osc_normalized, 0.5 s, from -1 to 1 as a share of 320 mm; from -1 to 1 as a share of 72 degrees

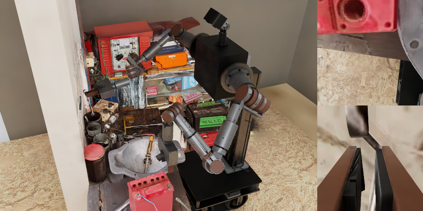R 716 -156 354, 99 0 -16, 0 -100 1, 7. L 454 452 259, 0 1 -100, 0 -100 -1, 72. Camera 871 1475 1358, -28 -78 -56, -94 34 0

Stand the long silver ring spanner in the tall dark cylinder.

[0.003, -0.002, -0.093, -0.002, 0.018, -0.002, 1.00, 0.000, 0.000, 0.000, 0.000, 0.000, 0.000, -1.00]
